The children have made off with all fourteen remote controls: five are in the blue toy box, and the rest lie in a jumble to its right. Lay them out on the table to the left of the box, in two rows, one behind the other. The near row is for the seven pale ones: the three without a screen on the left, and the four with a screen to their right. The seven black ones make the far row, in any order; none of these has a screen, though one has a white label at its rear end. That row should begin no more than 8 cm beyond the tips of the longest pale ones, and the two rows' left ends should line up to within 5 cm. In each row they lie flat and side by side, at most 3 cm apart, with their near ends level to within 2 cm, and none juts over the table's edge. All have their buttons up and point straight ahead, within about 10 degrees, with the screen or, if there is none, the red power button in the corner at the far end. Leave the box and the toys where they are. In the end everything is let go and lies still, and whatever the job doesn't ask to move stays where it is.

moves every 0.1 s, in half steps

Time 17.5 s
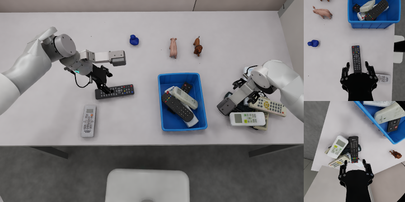C569 R596685329516597515435499576064e625603248 L470689340542590506515500401063e408603270

hold
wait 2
R500518502 L500518502502498500500
R500538502498500502500 L498538502
R502562500 L501558496500498498500
R504572501494498501500 L502568500
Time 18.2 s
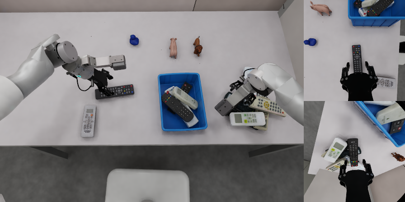C569 R596693330515598515435498576064e623605250 L470697341543590508517501401063e409607270

R506570499 L506568499
R508564501 L510560502
R506548501 L508546501
R504536499 L504532501
R502518500500502498460 L502516500502498502460
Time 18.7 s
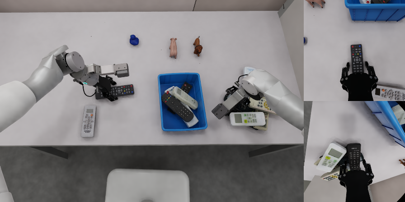C569 R597705330515598513435500576058e621608254 L471709341543590508517501401058e412613272

R500508498500500498460 L500506500502498502460
R500502498500500500460 L500500498500500500460
R498502498500500500460 L498498502500500500460
R500502498500500500460 L498500502500500500460
R500502498500500500460 L500500502500500500460
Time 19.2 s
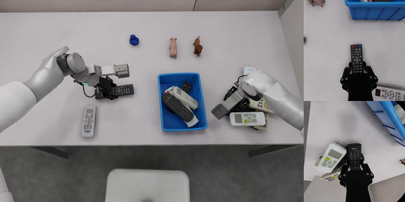C569 R597705330515598514435500576045e621608254 L471709341542590509517501402046e412613272

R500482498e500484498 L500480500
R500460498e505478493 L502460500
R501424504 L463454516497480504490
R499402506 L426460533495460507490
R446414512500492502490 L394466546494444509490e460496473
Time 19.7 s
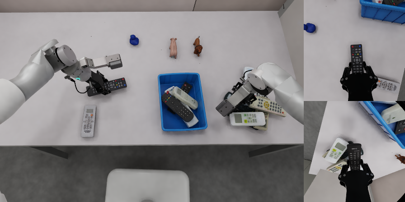C569 R596692329515598512435501576045e622603252 L461702344537592513536499407046e408609270

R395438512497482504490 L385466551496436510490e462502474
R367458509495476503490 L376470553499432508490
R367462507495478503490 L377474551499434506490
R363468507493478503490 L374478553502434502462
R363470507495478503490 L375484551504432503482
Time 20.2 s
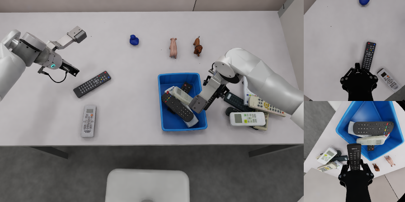C569 R564683330510599508422503562045e613599264 L430695358518594529583501444000e400610264

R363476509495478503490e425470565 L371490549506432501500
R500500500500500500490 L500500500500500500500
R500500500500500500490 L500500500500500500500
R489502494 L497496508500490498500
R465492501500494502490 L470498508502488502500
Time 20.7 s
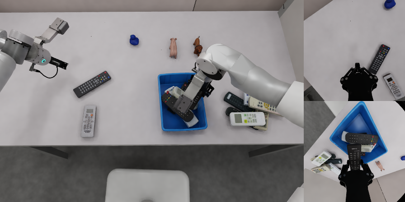C569 R553682330508599506418503558045e606596270 L420694362512593534592503460000e399612263

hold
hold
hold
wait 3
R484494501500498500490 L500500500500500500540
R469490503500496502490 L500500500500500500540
